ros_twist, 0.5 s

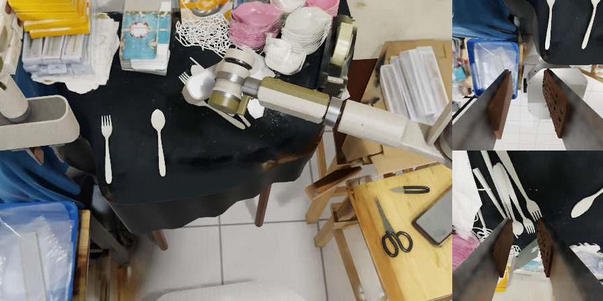R 660 -24 105, 38 15 -91, -38 93 0, 26. L 490 290 218, 0 1 -100, 0 -100 -1, 31. Camera 59 17 1119, 40 -5 -91, -13 -99 0

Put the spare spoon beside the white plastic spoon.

right_twist: {linear: {x: 0.034, y: -0.055, z: -0.104}, angular: {x: 0.00, y: -0.01, z: 0.33}}
right_gripper: {position: 0.025}
left_twist: {linear: {x: 0.000, y: 0.000, z: 0.000}, angular: {x: 0.00, y: 0.00, z: 0.00}}
left_gripper: {position: 0.030}
